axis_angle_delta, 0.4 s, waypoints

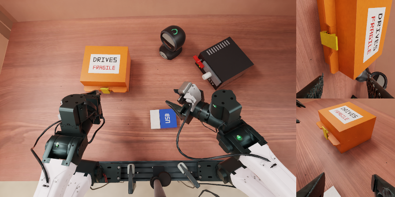R 249 -49 209, 55 74 -39, 80 -60 -1, 50. L 266 225 168, 76 -5 -65, 64 -7 76, 49. Camera 58 28 787, 31 1 -95, -1 -100 -2

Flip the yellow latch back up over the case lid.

right position: 0.0 0.0 0.0; rotation: -0.65 0.46 -0.60 0.2; gripper: 5.0
left position: -0.2 0.2 -0.3; rotation: 0.20 0.33 0.92 1.2; gripper: 5.0
